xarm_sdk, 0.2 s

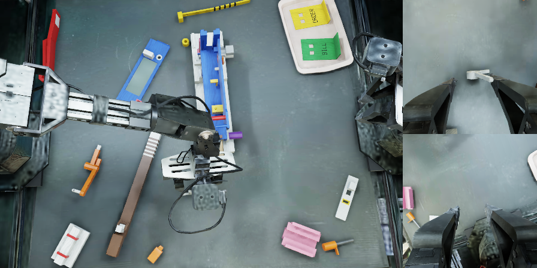R -2 -295 221, 0 43 -90, 91 -37 -18, 30. L -112 26 32, -43 11 -89, -8 98 16, 42. Camera -199 8 874, 24 0 -97, -4 -100 -1
right.set_servo_cartesian([-1.8, -295.3, 220.9, -169.0, -23.3, 63.4])
right.set_gripper_position(416)
left.set_servo_cartesian([-112.3, 26.4, 32.4, 169.7, -24.7, -170.9])
left.set_gripper_position(587)

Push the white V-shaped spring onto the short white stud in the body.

right.set_servo_cartesian([-1.8, -295.3, 220.9, -168.9, -23.4, 63.3])
right.set_gripper_position(424)
left.set_servo_cartesian([-113.5, 29.1, 21.6, 168.4, -24.4, -170.4])
left.set_gripper_position(590)
